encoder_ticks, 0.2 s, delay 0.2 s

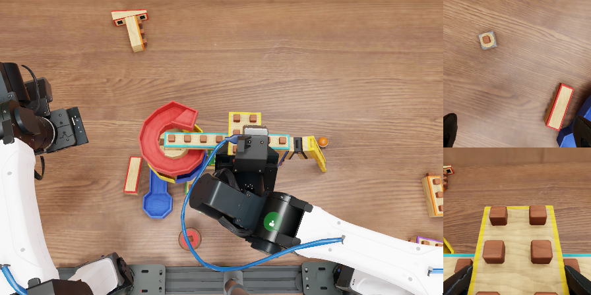R joints 67 79 57 -37 53 53, 250 -16 228, 86 -2 -51, -3 -100 0, 63. L joints 20 78 74 -68 1 2, 274 345 221, 29 8 -95, 30 -95 1, 83. Camera 26 42 910, 31 -2 -95, -1 -100 2
2809,2946,2697,1631,2647,2650,63,2272,2935,2892,1271,2060,2072,83

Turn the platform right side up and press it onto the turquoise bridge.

2808,2947,2680,1654,2647,2645,22,2272,2935,2892,1271,2060,2072,83
